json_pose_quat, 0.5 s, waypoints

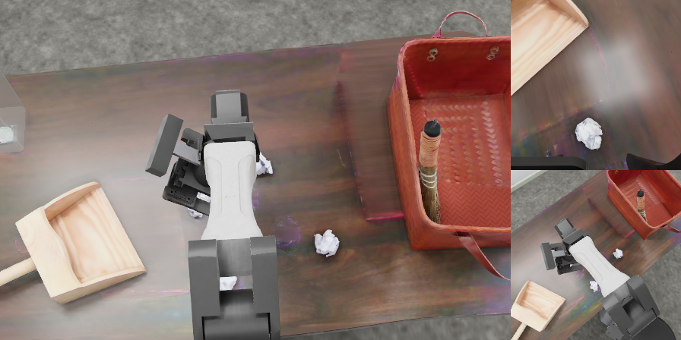R 321 -76 72, 32 38 -87, 78 -62 1, 73. Camera -55 8 1050, 36 -16 -92, -41 -91 0
{"arm": {"position": [0.321, -0.076, 0.072], "rotation": [0.106, -0.869, -0.422, -0.235], "gripper": 0.073}}

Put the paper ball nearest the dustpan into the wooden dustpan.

{"arm": {"position": [0.317, -0.073, 0.065], "rotation": [0.118, -0.871, -0.419, -0.227]}}
